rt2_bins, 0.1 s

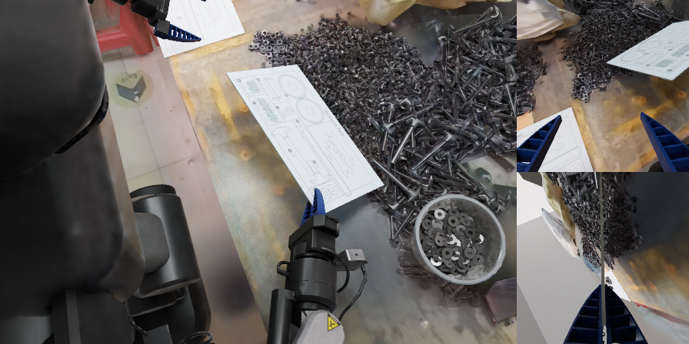R 353 -48 153, 43 82 -37, -51 -12 -85, 3. L 247 412 181, 75 -31 -58, -39 -92 -1, 102. Camera 179 -212 947, 10 29 -95, 95 -32 0

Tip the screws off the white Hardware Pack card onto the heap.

0 119 125 125 131 116 128 255 128 128 128 128 128 128 0
